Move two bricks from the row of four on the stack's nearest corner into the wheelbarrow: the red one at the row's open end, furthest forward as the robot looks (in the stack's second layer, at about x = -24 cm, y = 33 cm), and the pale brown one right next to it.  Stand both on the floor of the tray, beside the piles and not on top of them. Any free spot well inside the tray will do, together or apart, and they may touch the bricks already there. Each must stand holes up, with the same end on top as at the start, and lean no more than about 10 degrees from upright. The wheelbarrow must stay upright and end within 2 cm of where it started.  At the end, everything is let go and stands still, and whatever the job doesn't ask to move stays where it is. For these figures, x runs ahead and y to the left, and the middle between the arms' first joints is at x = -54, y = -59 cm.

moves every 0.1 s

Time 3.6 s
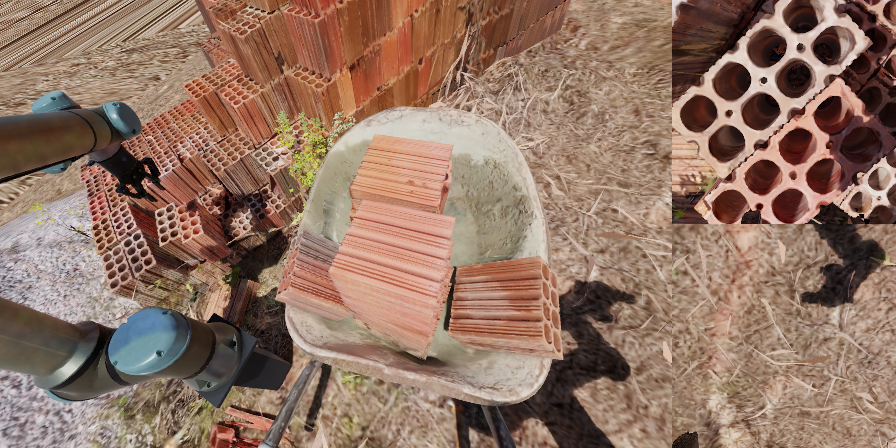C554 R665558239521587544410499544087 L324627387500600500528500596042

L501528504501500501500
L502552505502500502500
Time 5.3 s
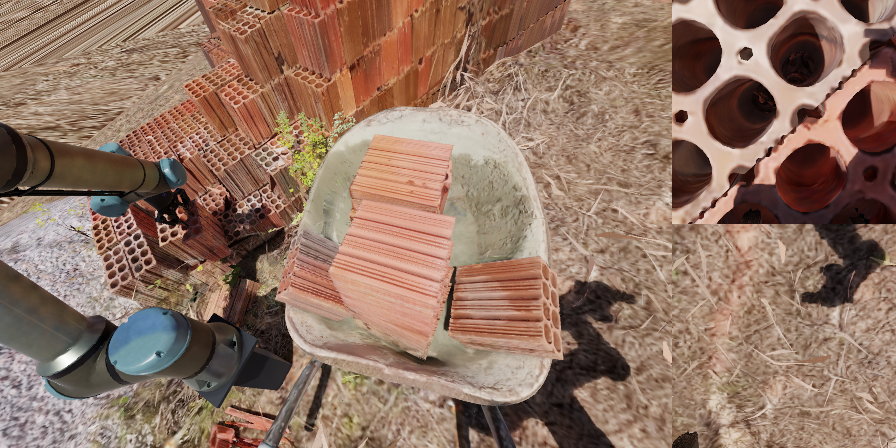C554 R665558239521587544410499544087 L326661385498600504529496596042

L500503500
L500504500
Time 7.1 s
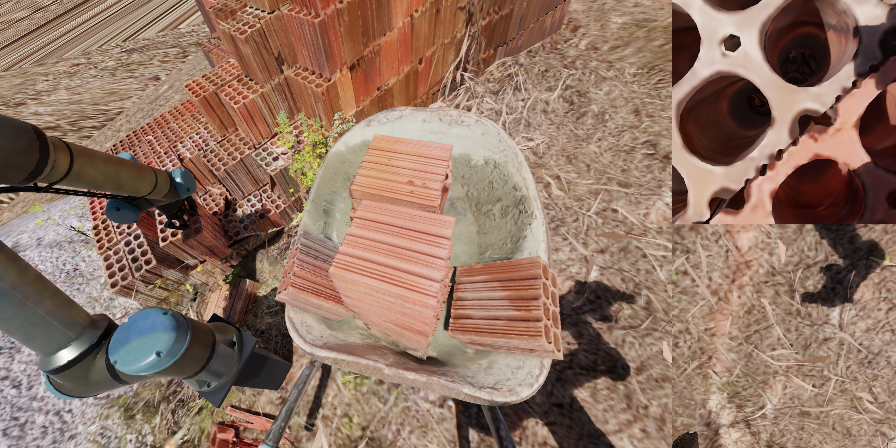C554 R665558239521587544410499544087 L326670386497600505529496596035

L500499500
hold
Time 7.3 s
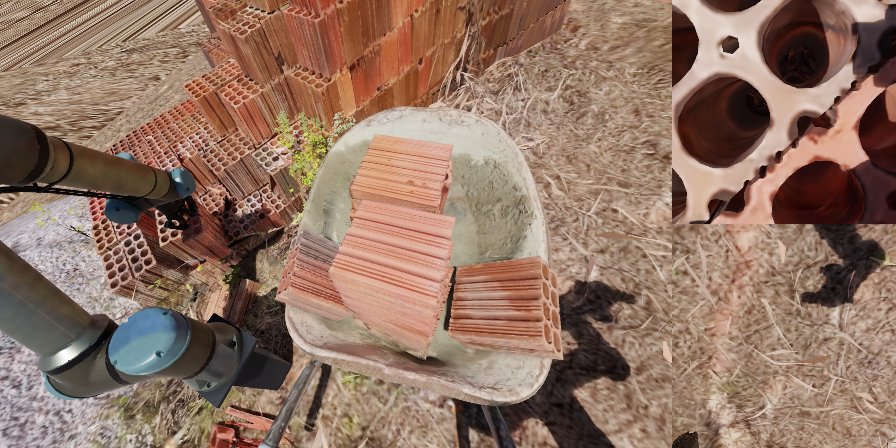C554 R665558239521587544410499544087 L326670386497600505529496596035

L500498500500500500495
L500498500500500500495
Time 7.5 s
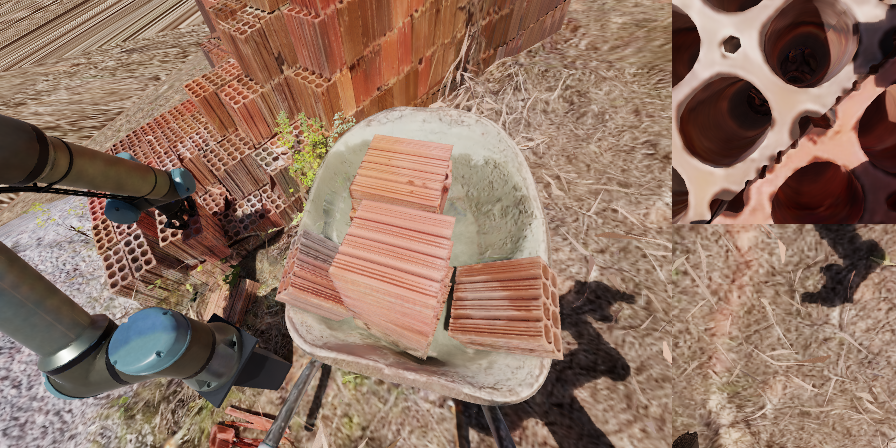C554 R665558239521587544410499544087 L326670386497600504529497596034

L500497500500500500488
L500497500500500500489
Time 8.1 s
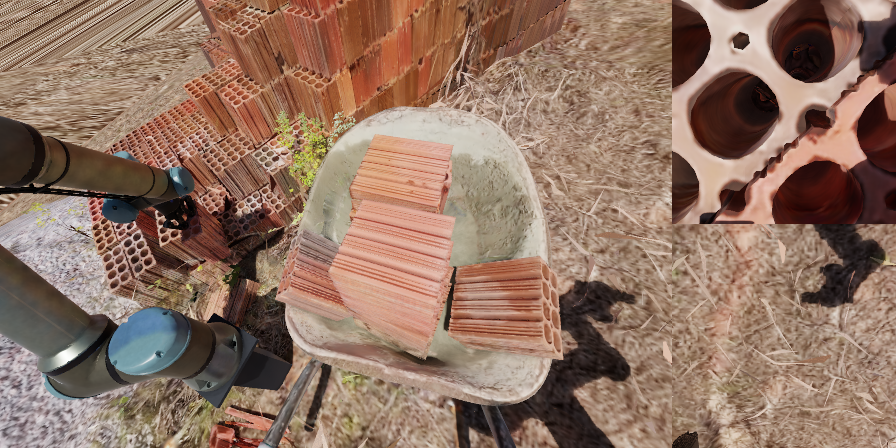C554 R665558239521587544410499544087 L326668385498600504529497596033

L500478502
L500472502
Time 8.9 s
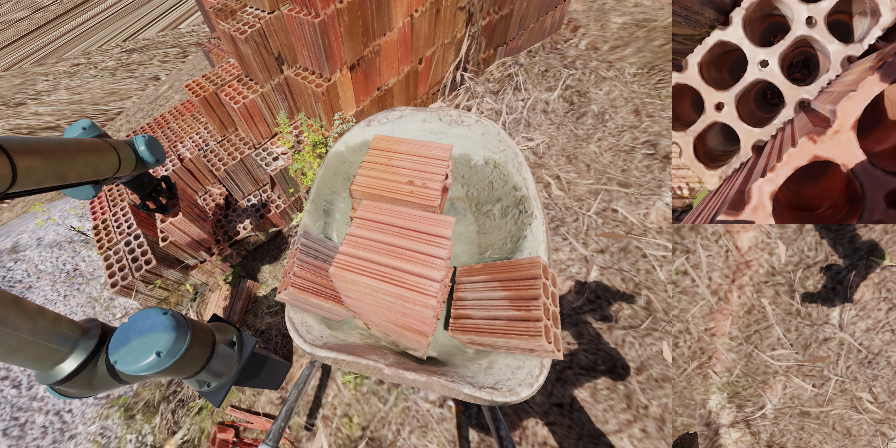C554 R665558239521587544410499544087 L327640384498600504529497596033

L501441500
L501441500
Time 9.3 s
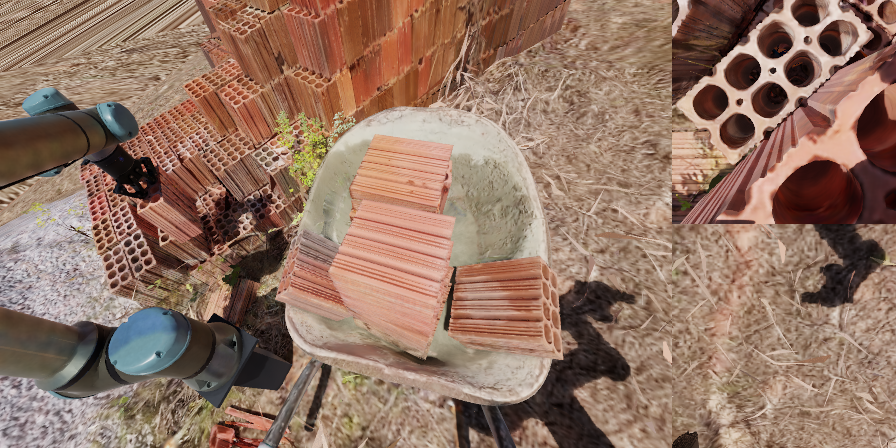C554 R665558239521587544410499544087 L328620383498600504529497596032

L506443500501497501490
L513443501501494501490
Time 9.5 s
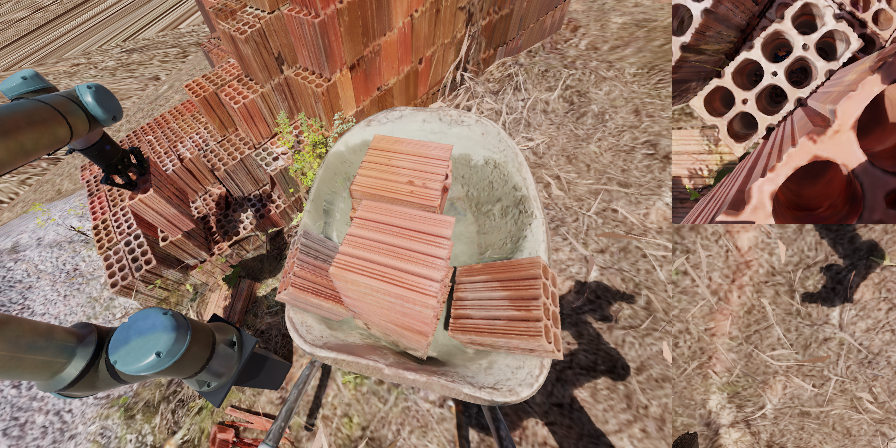C554 R665558239521587544410499544087 L329610383497600503527497596032

L523446502501491501490
L527449502501490500490
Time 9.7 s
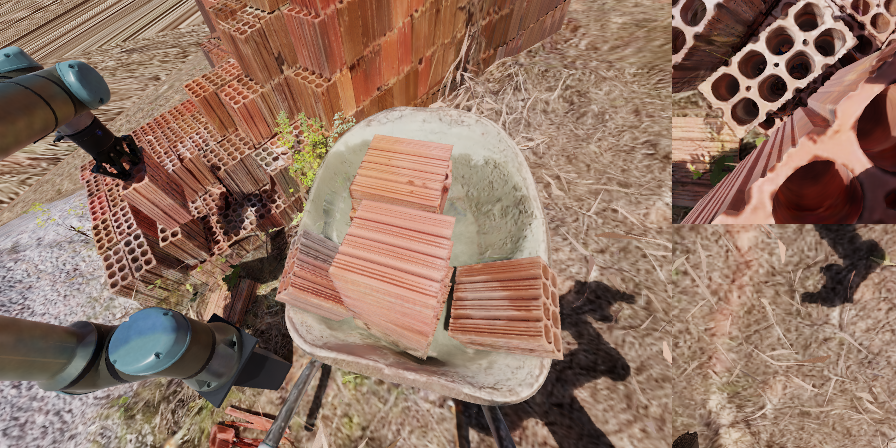C554 R665558239521587544410499544087 L333601383497600503521498598032

L535455502501489500490
L538459503502489500490
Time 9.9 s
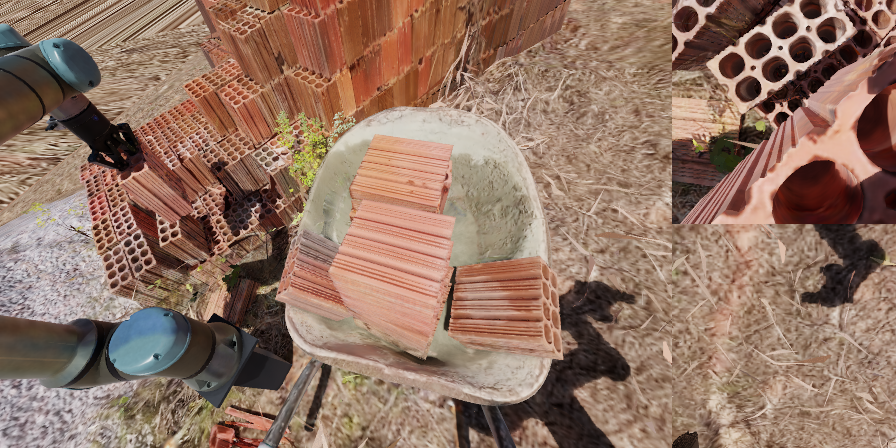C554 R665558239521587544410499544087 L340593383497600503514498599032

L542462504502489501490
L542461504501489500490
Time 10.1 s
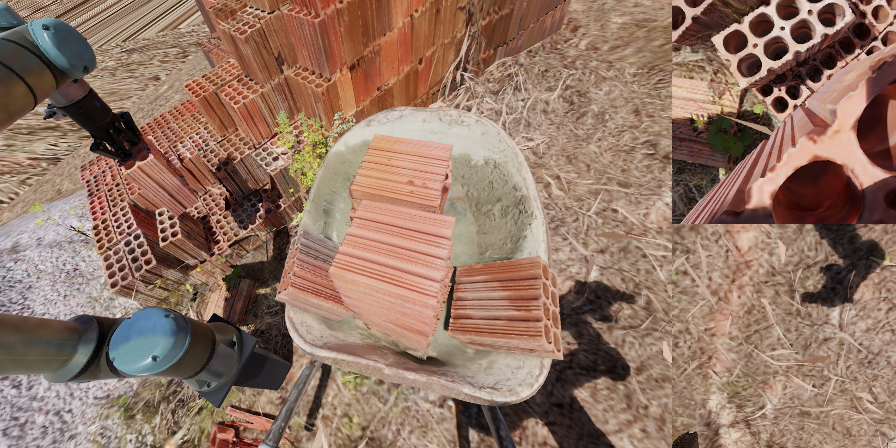C554 R665558239521587544410499544087 L347587383496600503508497600032

L537466503501491500490
L531470503501492500490
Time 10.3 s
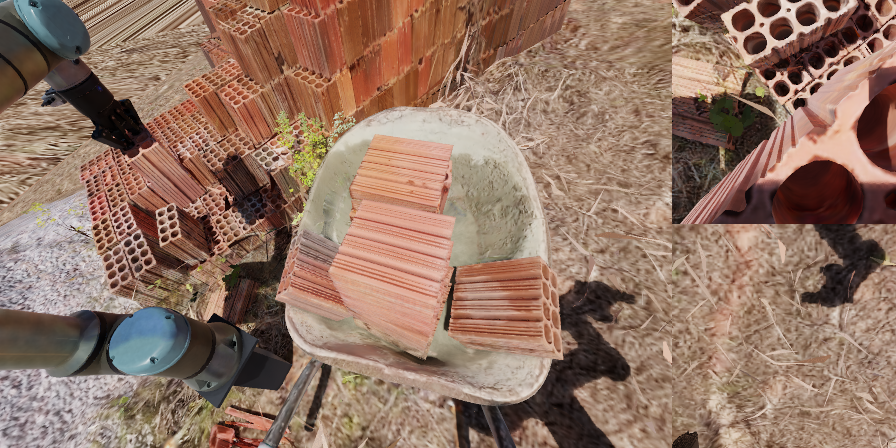C554 R665558239521587544410499544087 L354582384496600503502497600032

L516483502501496501490
L507490502
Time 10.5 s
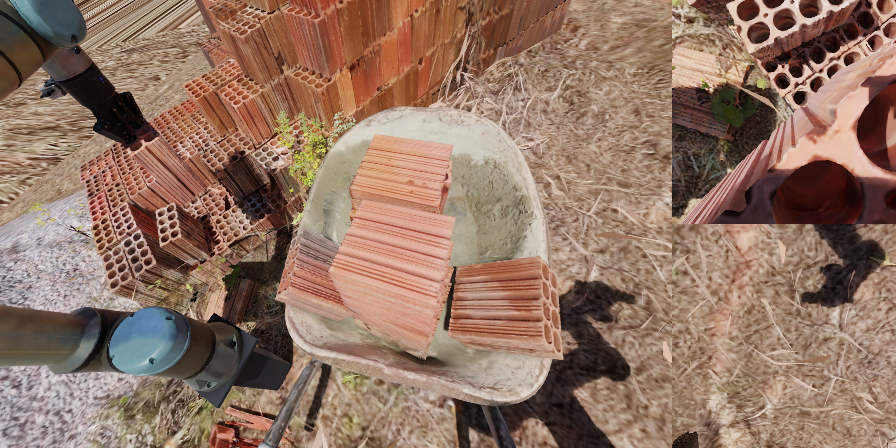C554 R665558239521587544410499544087 L357579384496600503499497600032

L499497500
L500497501
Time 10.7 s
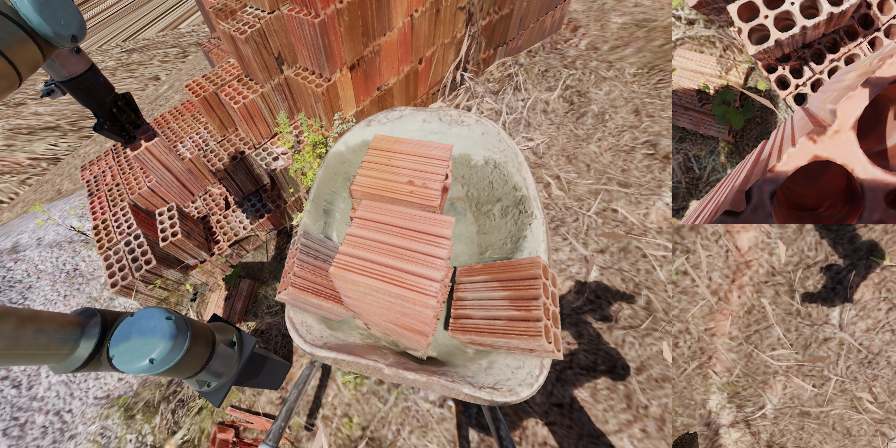C554 R665558239521587544410499544087 L357579384495600503499497600032

L500497501
L500497501
L500497501
L500498501
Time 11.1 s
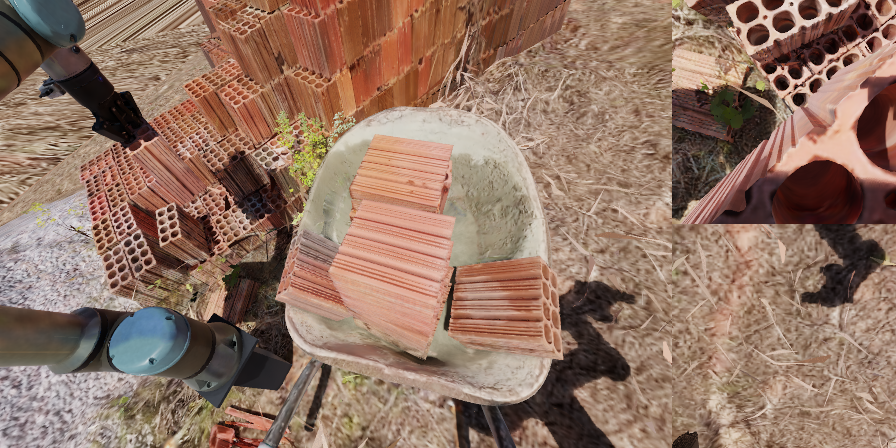C554 R665558239521587544410499544087 L357578384495600503499497600032

hold
hold
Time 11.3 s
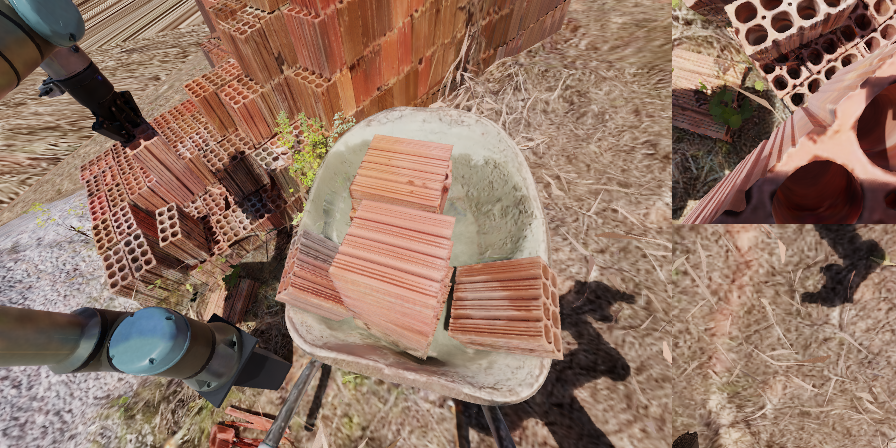C554 R665558239521587544410499544087 L357578384495600503499497600032

L502499502500499499490
L510497510
L523493523500497499490
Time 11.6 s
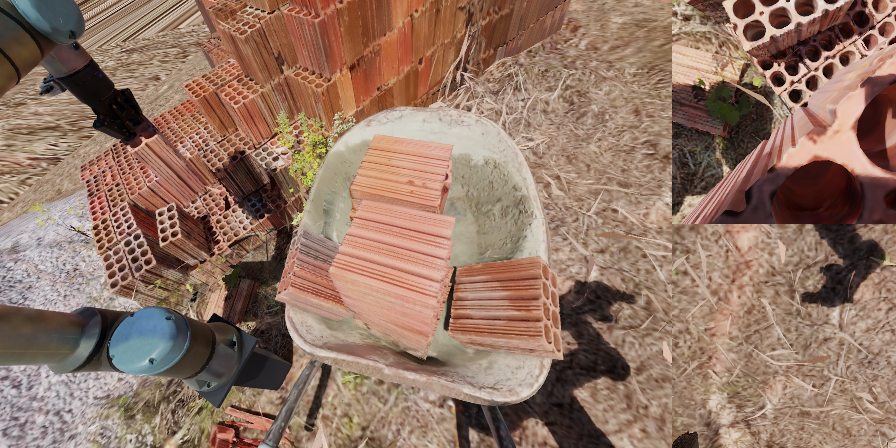C554 R665558239521587544410499544087 L359577386496600504498496600032

L538491535500495500490
L552489544500493499490
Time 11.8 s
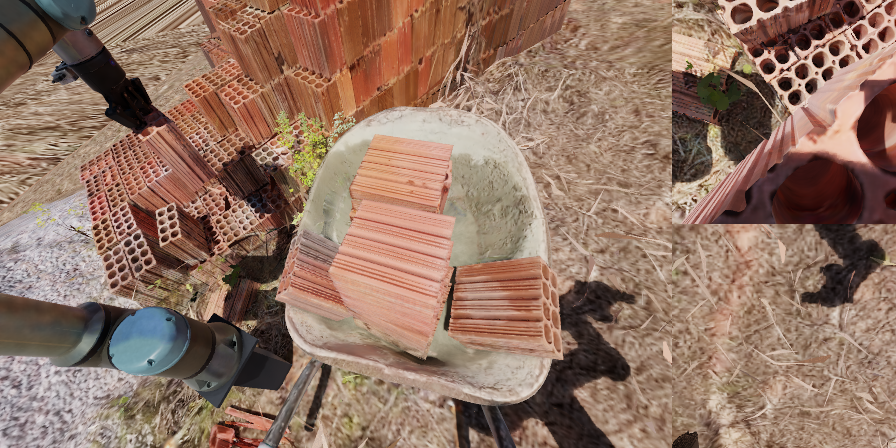C554 R665558239521587544410499544087 L364576391496600504496496600032

L567489550500492499490
L581488554500492499490
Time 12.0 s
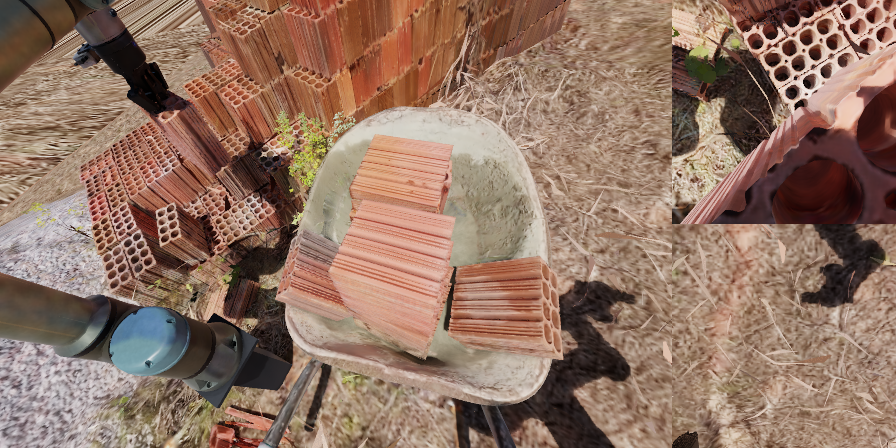C554 R665558239521587544410499544087 L379573403497600504490496599032

L596490553500491499490
L608493550499490499490
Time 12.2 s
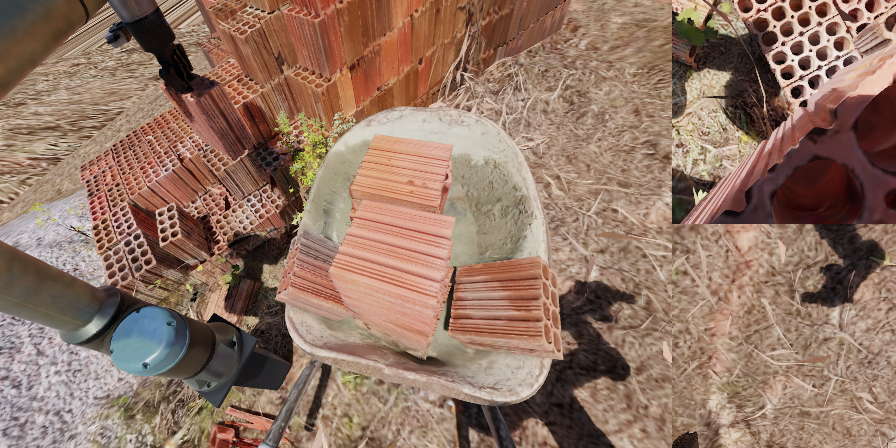C554 R665558239521587544410499544087 L396571412497600504484496599032

L620497543499489499490
L629500535499489499490
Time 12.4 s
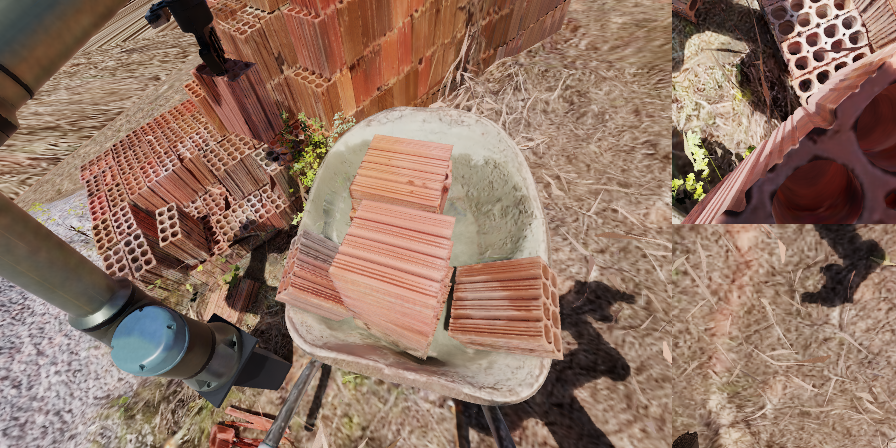C554 R665558239521587544410499544087 L419570420497600503477496597032

L636505523499489499490
L640509512499489499490
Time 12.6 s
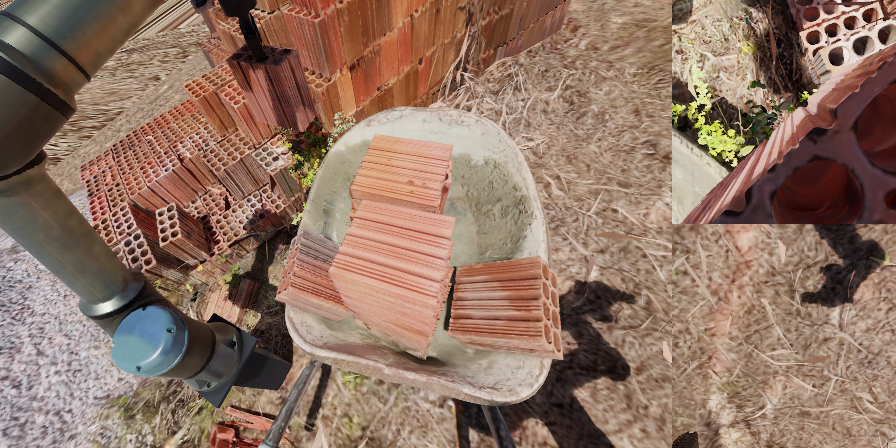C554 R665558239521587544410499544087 L444571425498600503470497595032

L639513499499489499490
L635516487499489500490
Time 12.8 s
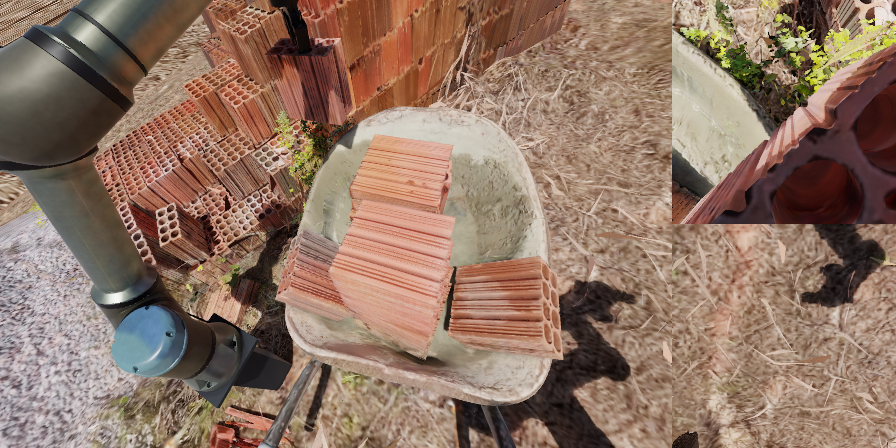C554 R665558239521587544410499544087 L469573424498600502464497593032

L627518477499490500490
L617520470499491500490
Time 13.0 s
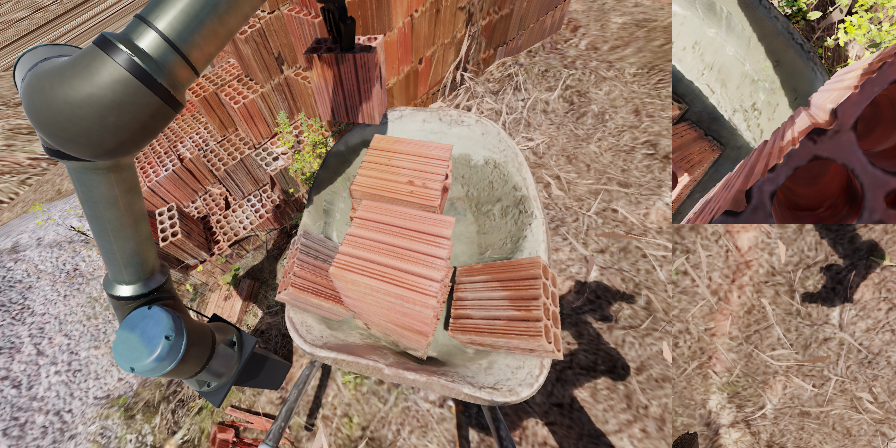C554 R665558239521587544410499544087 L492576420498600502458498591032

L602520466499492500490
L587519464499492500490
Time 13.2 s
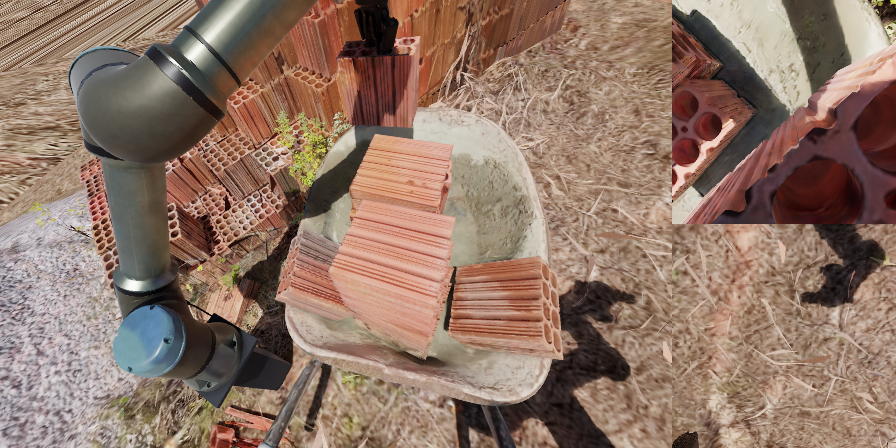C554 R665558239521587544410499544087 L510580414499600501453498588032

L570516467499494500490
L551513473499495500490
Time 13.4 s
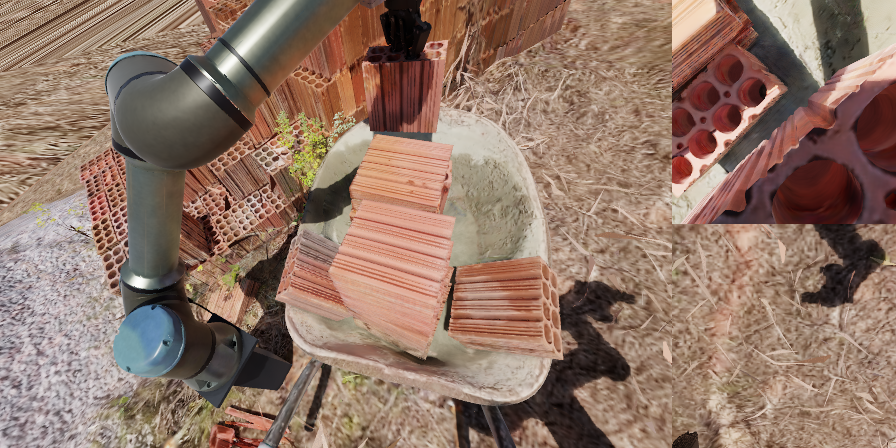C554 R665558239521587544410499544087 L523582408499600501450499587032

L531509483
L512505492
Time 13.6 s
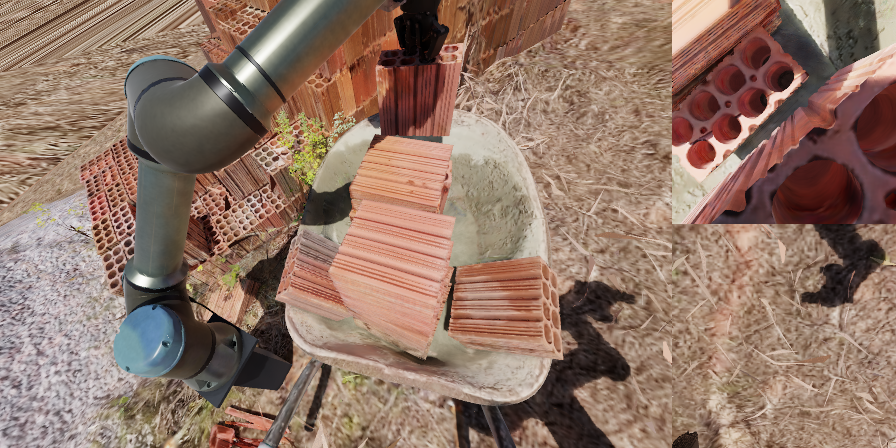C554 R665558239521587544410499544087 L527583405499600500449499586032

L502502498
hold
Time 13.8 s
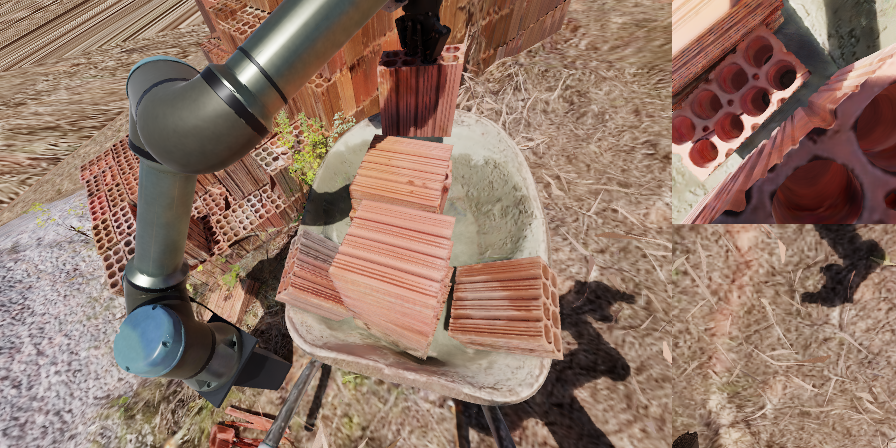C554 R665558239521587544410499544087 L528584405499600500449499586032

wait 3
L501507501
L504525503
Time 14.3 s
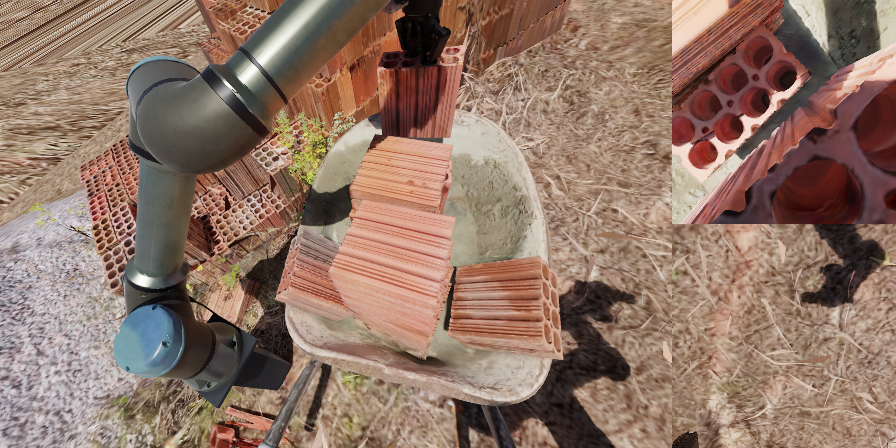C554 R665558239521587544410499544087 L528586405498600500449499586032

L507550505
L506572504
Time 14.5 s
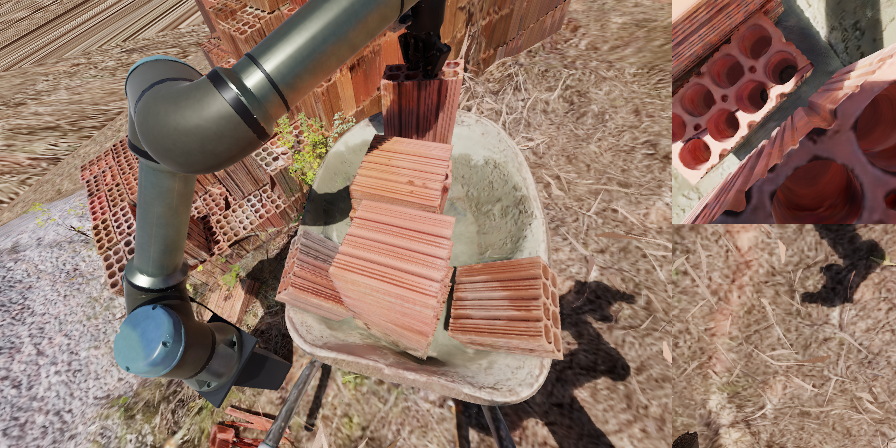C554 R665558239521587544410499544087 L530596406498600500449499586032

L502585502
L496588498
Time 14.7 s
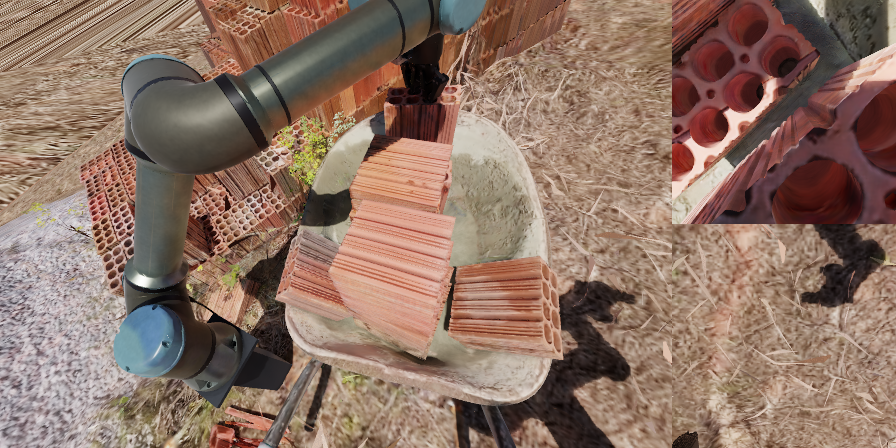C554 R665558239521587544410499544087 L530612406498600500449499586032

L490583494
L487567492
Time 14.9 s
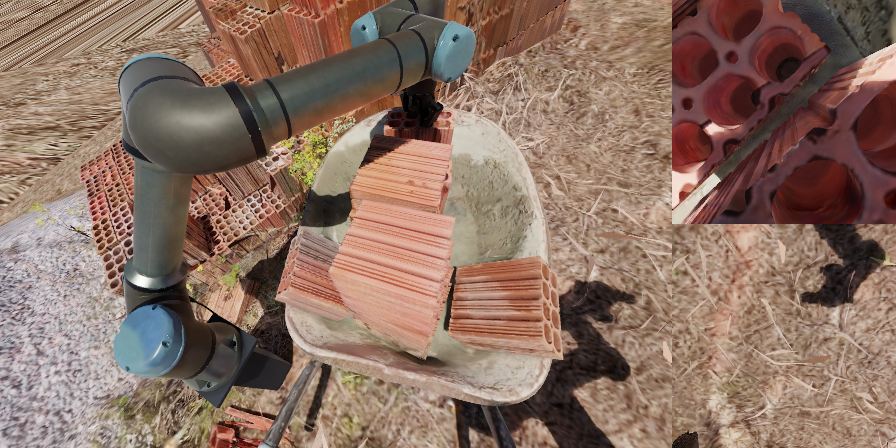C554 R665558239521587544410499544087 L528627405498600500449499586032

L490543493
L496517497
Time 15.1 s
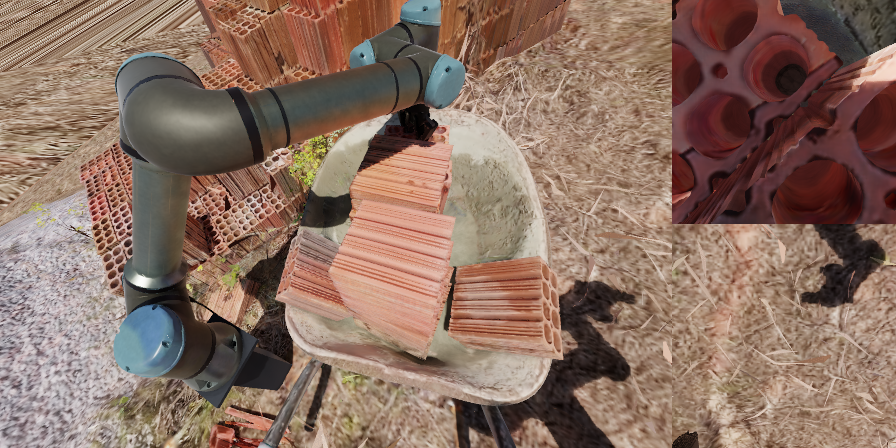C554 R665558239521587544410499544087 L526634404498600500449499586032

L499502500
L500498500
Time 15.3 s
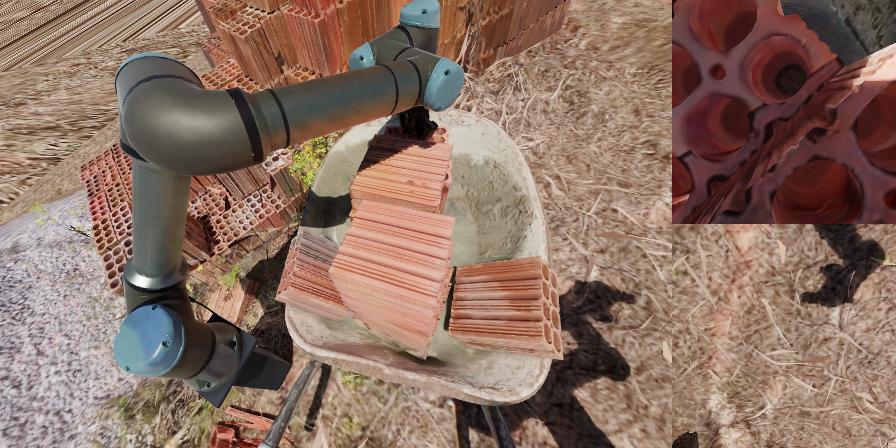C554 R665558239521587544410499544087 L526635404498600500449499586032

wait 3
L501501500
L501504500
L500505500
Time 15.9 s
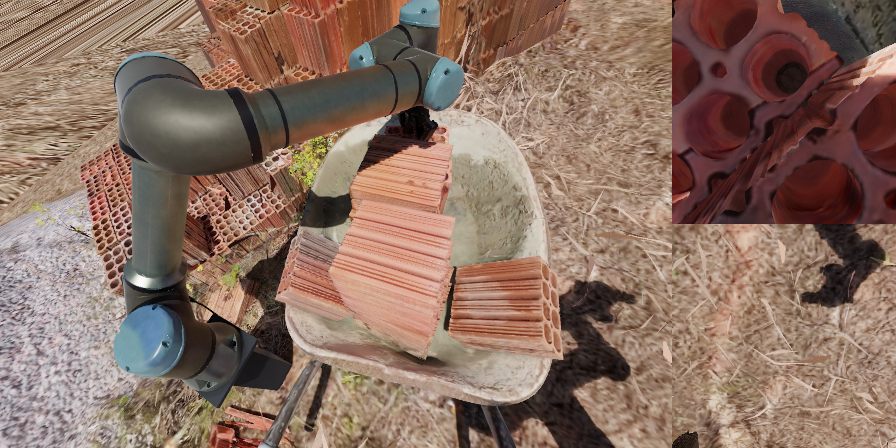C554 R665558239521587544410499544087 L526635404499600500449499586032

L500507500
L500507500
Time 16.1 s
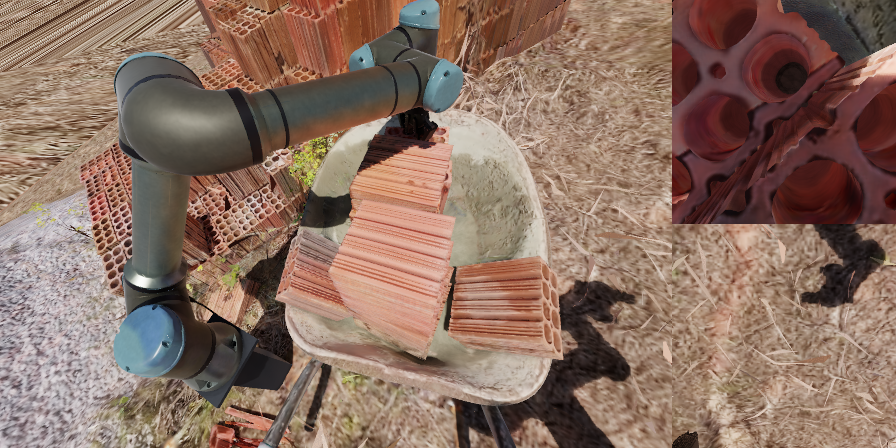C554 R665558239521587544410499544087 L526635404499600500449499586032

L500506500
L499505499
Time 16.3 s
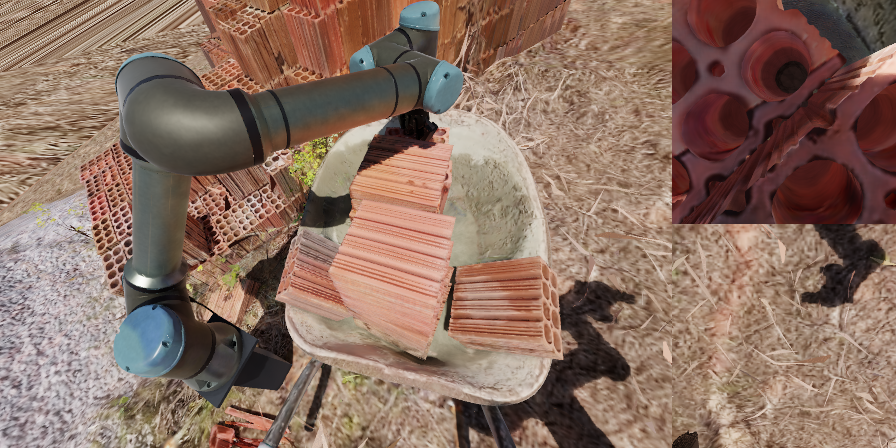C554 R665558239521587544410499544087 L526636404499600500449499586032

L499504499
L500503500500499501514
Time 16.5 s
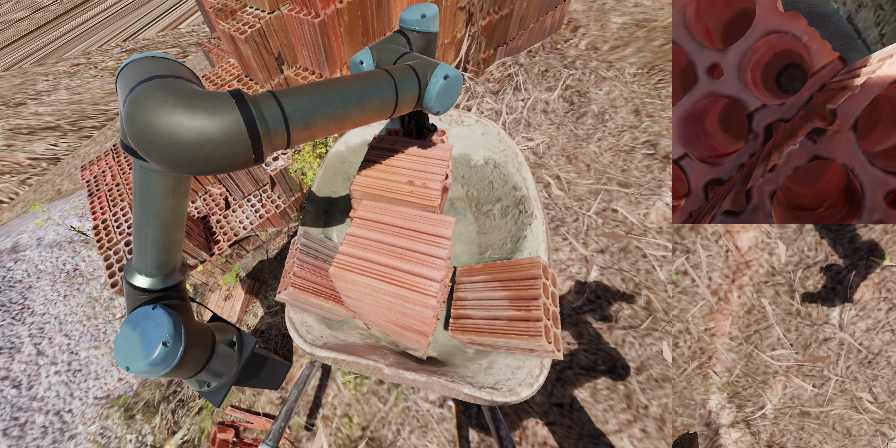C554 R665558239521587544410499544087 L526637404499600500448499586032

L501501500500499500510
L500501500500499500510
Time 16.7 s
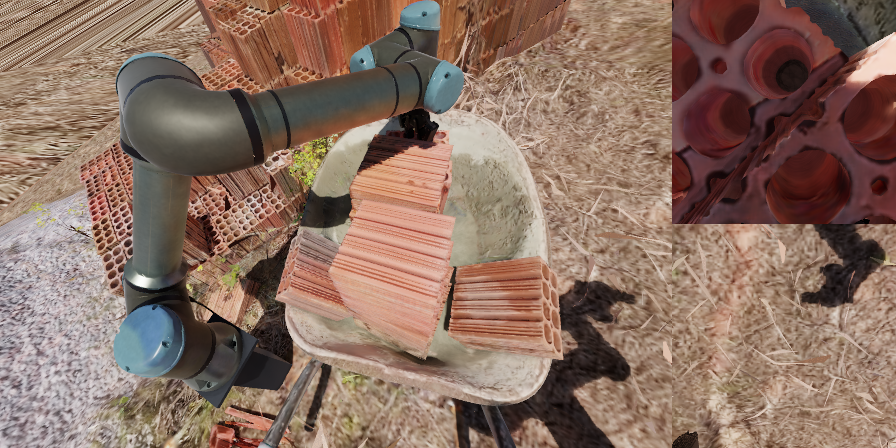C554 R665558239521587544410499544087 L527636404499600501448499585042

L498504499
L498502500
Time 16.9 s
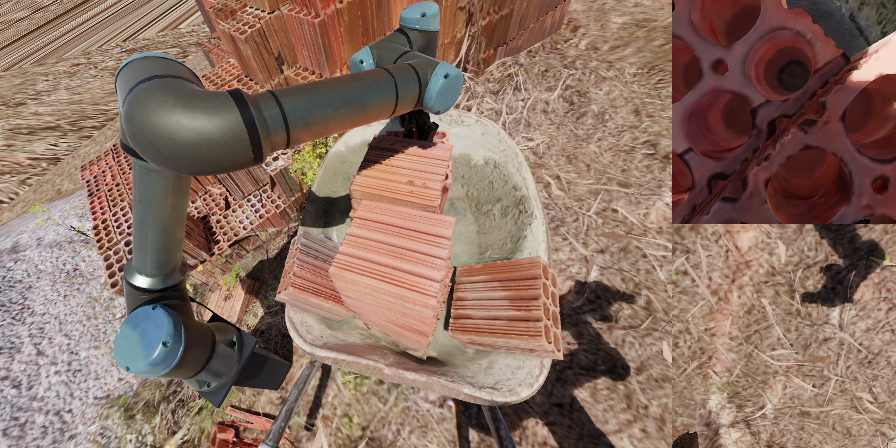C554 R665558239521587544410499544087 L527636404499600500448499585042

L499500500
L499496500
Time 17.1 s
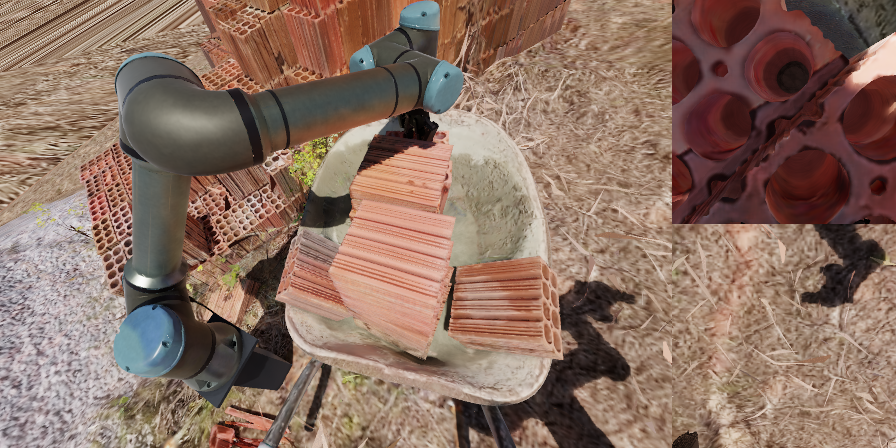C554 R665558239521587544410499544087 L526636404499600500448499585042

L499493500
L500486500
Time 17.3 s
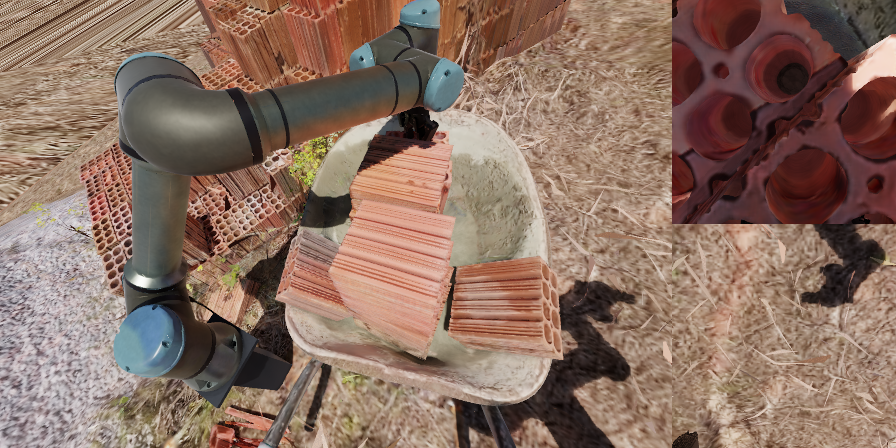C554 R665558239521587544410499544087 L526634404498600500448499585042

L500480500
L501469501
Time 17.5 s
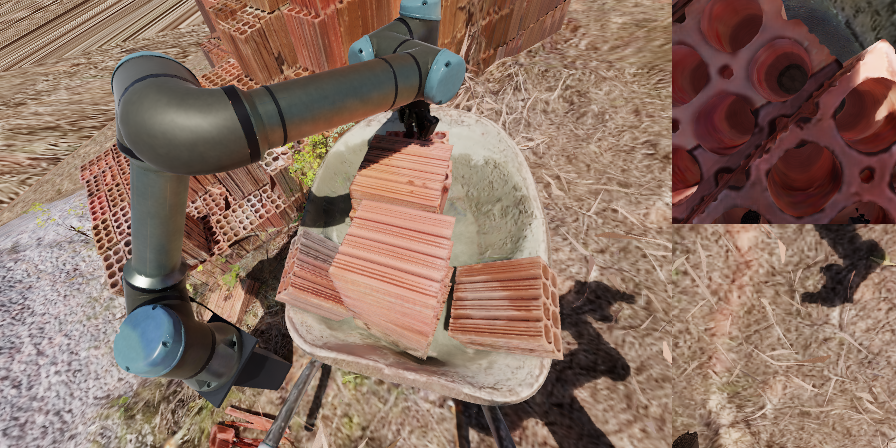C554 R665558239521587544410499544087 L526630404498600500448499585042

L500463500
L495454499500506500500
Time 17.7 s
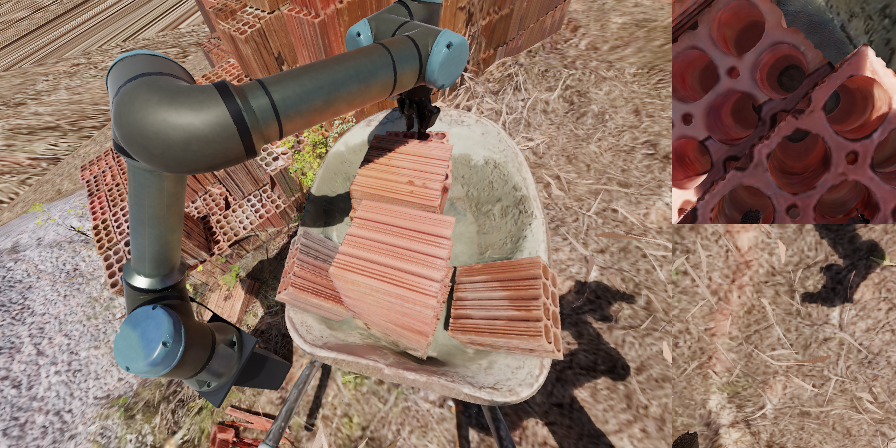C554 R665558239521587544410499544087 L526623404499600500448499586042

L488451498500511500500
L479450498500518500500
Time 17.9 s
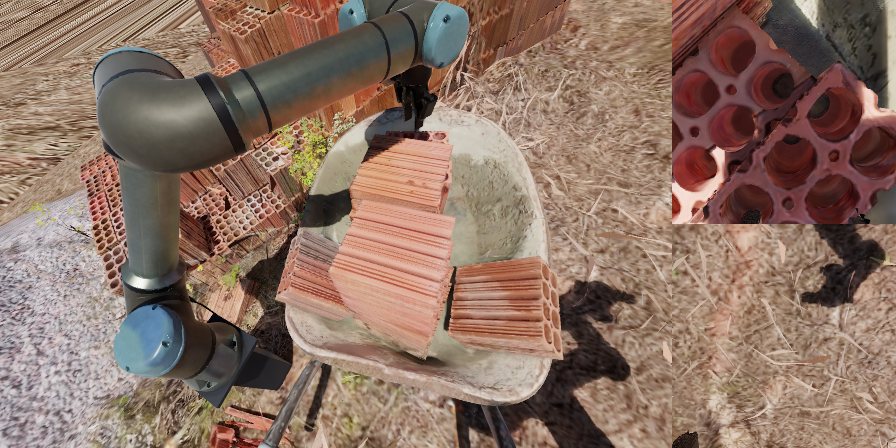C554 R665558239521587544410499544087 L524614404499600501456499590042

L474453498500520500500
L466458497500523500500
